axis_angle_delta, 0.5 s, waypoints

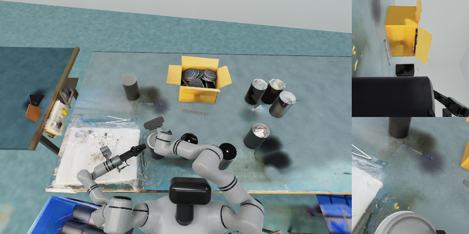R 420 104 190, 52 5 -85, 40 -90 19, 0. L 353 215 170, 55 -84 0, 0 -1 100, 18. Camera -82 45 1189, 53 0 -85, 2 -100 2

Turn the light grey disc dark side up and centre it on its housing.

right position: 0.0 -0.1 -0.8; rotation: -0.90 -0.32 0.31 0.1
left position: 0.0 0.0 0.0; rotation: 0.80 -0.59 0.12 0.1; gripper: 1.9
